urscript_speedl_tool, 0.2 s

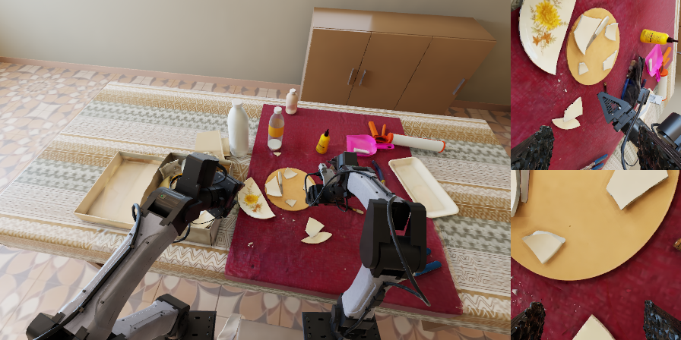R 222 754 470, -34 90 27, 94 30 19, 66. L -47 568 379, 47 68 56, 42 -73 53, 56. Camera 820, 1 78 63, 100 -1 0

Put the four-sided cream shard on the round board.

speedl(in_tool([-0.053, -0.025, 0.005, -0.25, -0.28, -0.57]), a=5) # right
rq_move(54) # right
speedl(in_tool([0.034, -0.026, 0.042, 0.15, 0.14, -0.04]), a=5) # left
rq_move(101) # left
